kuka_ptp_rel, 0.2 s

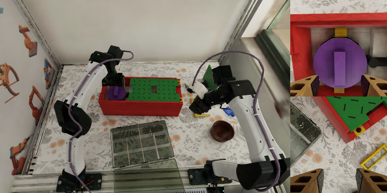R joints 4 75 81 -75 -21 -42, 265 -226 236, 30 37 -88, 77 -64 -1, 39. L joints -23 123 129 -82 -6 -17, 428 140 180, 25 -1 -97, -7 -100 -1, 51. Camera -102 16 879, 54 -3 -84, -5 -100 1

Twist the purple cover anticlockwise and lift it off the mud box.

R: GRIP(39.6)
L: PTP_REL {A1 -0.03, A2 -0.32, A3 -3.05, A4 2.23, A5 -0.23, A6 -0.79}
L: GRIP(49.6)
